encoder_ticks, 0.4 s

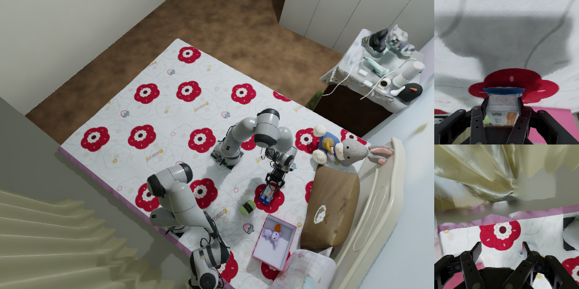R joints -49 -36 30 -153 21 119 64, 348 -410 275, 0 -1 -100, -99 13 -1, 82. L joints 8 16 11 -149 -69 124 -17, 375 273 48, 11 -73 -67, 99 13 2, 59. Camera 296 -279 1729, -24 32 -91, 80 60 0
1493,1635,2393,309,2283,3403,2773,82,2142,2229,2169,353,1265,3463,1858,59

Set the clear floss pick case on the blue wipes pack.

1493,1634,2394,309,2283,3403,2773,82,2145,2251,2167,369,1263,3447,1864,25
